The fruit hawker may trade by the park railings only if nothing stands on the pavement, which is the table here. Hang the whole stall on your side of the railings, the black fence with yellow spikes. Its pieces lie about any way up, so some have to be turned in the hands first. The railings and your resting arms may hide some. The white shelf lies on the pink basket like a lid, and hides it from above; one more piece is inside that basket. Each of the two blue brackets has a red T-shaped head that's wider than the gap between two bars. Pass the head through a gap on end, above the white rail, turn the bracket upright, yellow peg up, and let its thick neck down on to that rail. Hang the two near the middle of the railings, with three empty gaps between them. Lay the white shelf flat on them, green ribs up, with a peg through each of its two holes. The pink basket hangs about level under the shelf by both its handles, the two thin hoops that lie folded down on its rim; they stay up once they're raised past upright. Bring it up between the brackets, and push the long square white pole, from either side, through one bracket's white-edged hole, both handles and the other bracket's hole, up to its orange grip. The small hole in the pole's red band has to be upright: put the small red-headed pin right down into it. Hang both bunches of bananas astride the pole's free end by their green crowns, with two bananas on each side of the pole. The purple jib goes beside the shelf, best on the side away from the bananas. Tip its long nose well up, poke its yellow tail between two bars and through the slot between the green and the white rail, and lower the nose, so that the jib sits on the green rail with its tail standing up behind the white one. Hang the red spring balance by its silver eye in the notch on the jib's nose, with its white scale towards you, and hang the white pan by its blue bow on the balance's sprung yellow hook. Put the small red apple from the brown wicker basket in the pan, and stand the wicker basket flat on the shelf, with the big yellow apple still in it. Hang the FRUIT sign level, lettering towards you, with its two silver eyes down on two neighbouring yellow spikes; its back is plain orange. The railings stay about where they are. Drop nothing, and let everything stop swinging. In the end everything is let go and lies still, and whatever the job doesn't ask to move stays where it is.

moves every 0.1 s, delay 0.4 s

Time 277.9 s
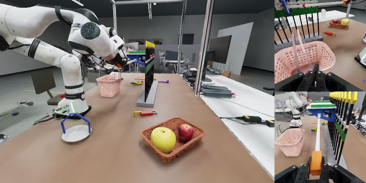C519 R474528457517546587598498482024e343479412 L396551568572551453445500417000e408454682

hold
hold
hold
hold
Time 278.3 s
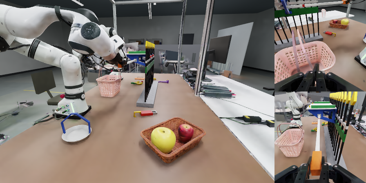C519 R474528457517546587598497482024e343480411 L396551568572551453445500417000e408454682

hold
L505491502498495495500
L509483503496490491500
L511477506494486487540
L507476506493483486540
L505483505492482486540
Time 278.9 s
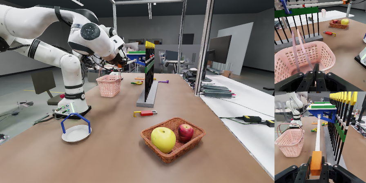C519 R474528457517545587598497482024e343480411 L397550568573550453445501416000e408454682

L506490505491481486540
L509499501492484489540
L510505497494487492540
L510507494495490494540
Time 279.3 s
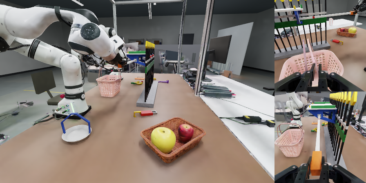C519 R474528457517545587598497482024e343480411 L402541572584537461457504410021e406456681

L508505493495492495534
L506503494495494496525
L503502495495494496515
L503502495495495495506
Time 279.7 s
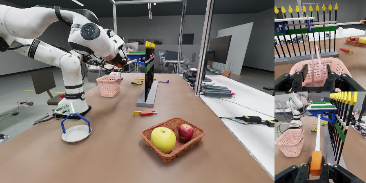C519 R474528457517545587598497482024e343480411 L406541574591528470468504405054e403459677

L503502495495495495500
L500503494495496496500
L497502493495497497500
L495501493496498497500
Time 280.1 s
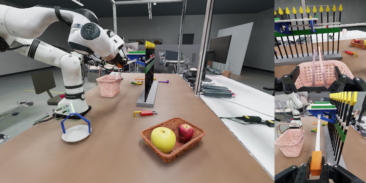C519 R474528457518545587598497482024e343480411 L410541574593526474472503404084e403461674

L494500494496498497500
L494500494496498497500
L494500494496498497500
L494501494497499498500
